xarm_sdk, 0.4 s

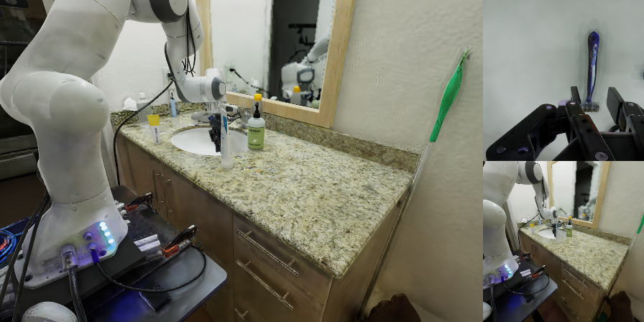R 577 184 -52, -7 -14 -99, 15 98 -15, 34. Camera -82 -566 382, 66 61 -44, 69 -73 1
arm.set_servo_cartesian([577.5, 184.0, -51.6, -171.5, -2.9, 171.0])
arm.set_gripper_position(324)

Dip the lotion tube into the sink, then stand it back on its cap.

arm.set_servo_cartesian([552.5, 154.7, 44.2, -174.0, -4.0, 185.7])
arm.set_gripper_position(331)
